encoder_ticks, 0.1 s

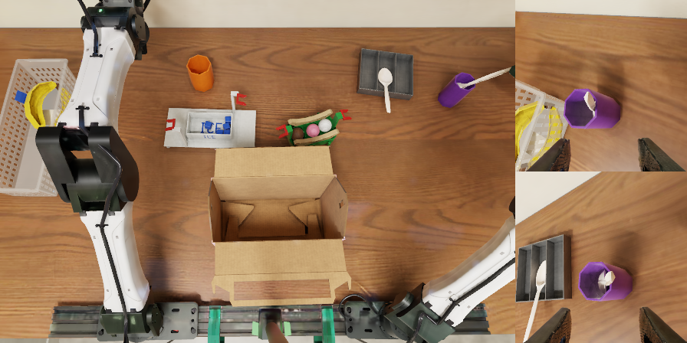R joints -40 133 127 -54 -38 -8, 488 -532 177, 68 22 -70, -19 -86 -47, 42. L joints 0 136 128 -47 -33 -1, 581 351 169, 47 55 -69, 33 -84 -44, 42. Camera 61 33 788, 33 -1 -94, 0 -100 1
1597,3565,3492,1430,1614,1957,42,2046,3591,3506,1511,1677,2041,42

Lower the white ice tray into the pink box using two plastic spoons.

1592,3587,3522,1425,1595,1965,43,2052,3599,3528,1514,1661,2046,43
